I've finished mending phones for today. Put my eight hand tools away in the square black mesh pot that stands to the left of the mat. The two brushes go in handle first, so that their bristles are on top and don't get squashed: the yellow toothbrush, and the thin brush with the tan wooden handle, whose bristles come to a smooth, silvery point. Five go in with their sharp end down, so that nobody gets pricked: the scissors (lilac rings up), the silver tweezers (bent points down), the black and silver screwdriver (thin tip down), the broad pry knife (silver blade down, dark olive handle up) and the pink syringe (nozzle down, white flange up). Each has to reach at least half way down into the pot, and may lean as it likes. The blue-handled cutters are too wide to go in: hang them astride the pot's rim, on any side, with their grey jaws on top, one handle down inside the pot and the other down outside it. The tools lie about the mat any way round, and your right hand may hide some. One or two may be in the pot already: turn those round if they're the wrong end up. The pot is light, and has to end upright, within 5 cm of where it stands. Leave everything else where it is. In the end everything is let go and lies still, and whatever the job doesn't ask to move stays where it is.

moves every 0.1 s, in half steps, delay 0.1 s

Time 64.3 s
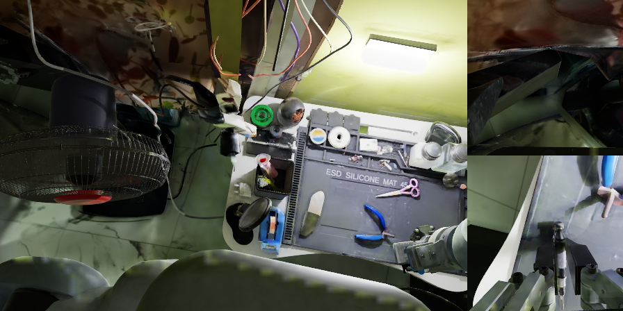C577 R598744253500600500481500598012e639618190 L387707354539582542574500433102e371653234

R480434515503504516490
R470420525502506526490
R456414538503508528490
R447414547504506526490
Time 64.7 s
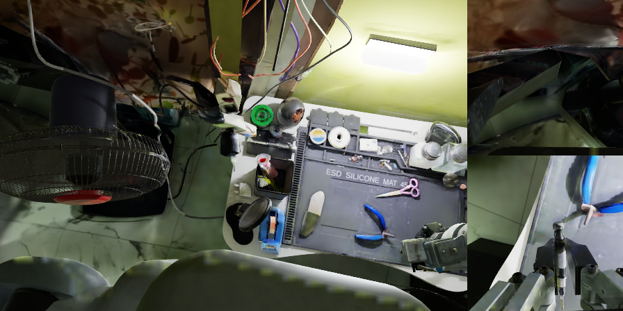C577 R593731254486599499484499599012e636622179 L387707354539582542574500433102e371653234

R435420549504506526490
R429428548502506526490
R436444543502504522490
R448458539501504520490
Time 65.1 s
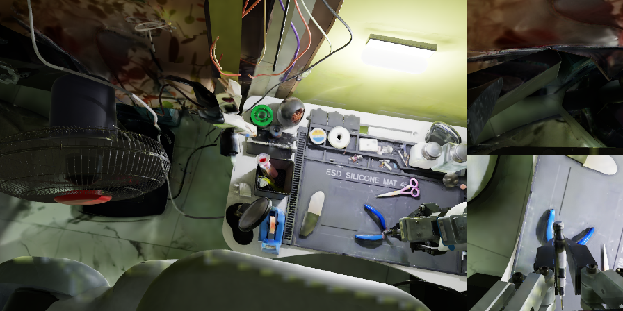C577 R579716262467594501489496599012e637622182 L387707354539582542574500433102e371653234

R455466534501504518490
R453468534501504516490
R447470535501504518490
R453474532501504516490
